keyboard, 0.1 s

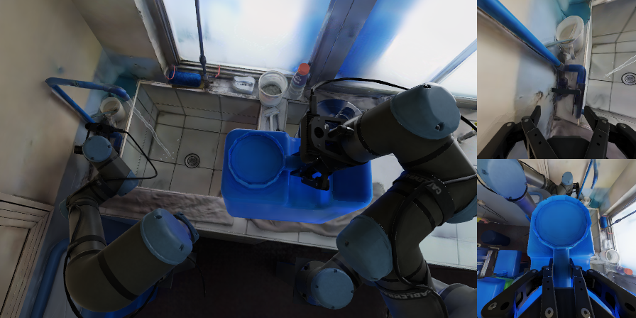R 127 652 184, -42 91 3, 7 0 100, 33. L -525 1109 360, -39 88 26, 91 41 0, 88. Camera 1245, 0 96 29, 100 0 0

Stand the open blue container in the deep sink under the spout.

R> a1 f1 w1 x33 L> x1
